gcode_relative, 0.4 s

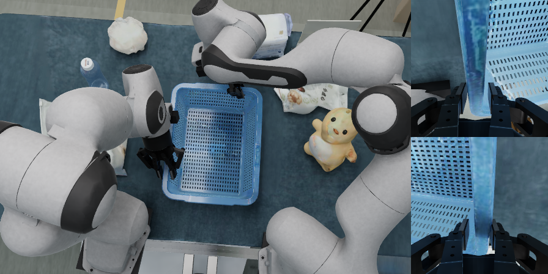R 442 -17 107, -20 -36 -91, 96 10 -25, 25. L 157 138 102, -55 -27 -79, 13 -96 24, 27. Camera -67 -15 1288, 28 5 -96, 20 -98 0

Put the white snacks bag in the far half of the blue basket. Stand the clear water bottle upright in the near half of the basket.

T1 G91 G1 X0.4 Y-0.4 Z-0.4 A0.3 B-0.1 C0.1 S38.5
T2 G91 G1 X-0.4 Y0.7 Z-0.5 A-0.2 B0.1 C0.1 S65.0
